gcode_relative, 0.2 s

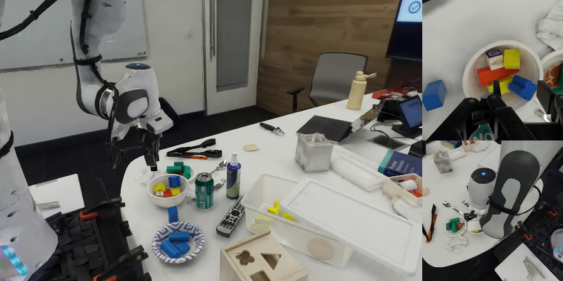R 376 251 161, 7 15 -99, 48 86 16, 47. Camera 142 -521 628, 46 77 -44, 86 -51 -1

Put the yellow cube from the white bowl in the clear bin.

G91 G1 X0.6 Y0.5 Z-5.2 A0.0 B0.0 C0.0 S48.3
